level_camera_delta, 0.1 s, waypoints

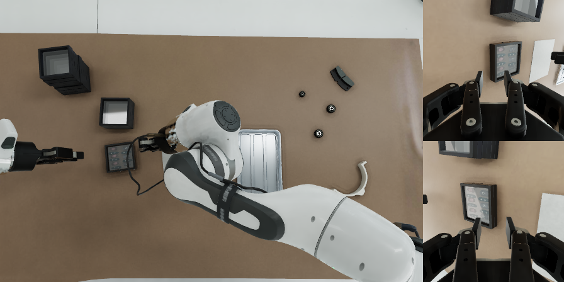R -164 799 100, -62 78 -8, 78 62 9, 34. L -372 797 74, 61 79 7, 78 -62 10, 34. Camera 886, 3 99 15, 100 -3 0

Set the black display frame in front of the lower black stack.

done
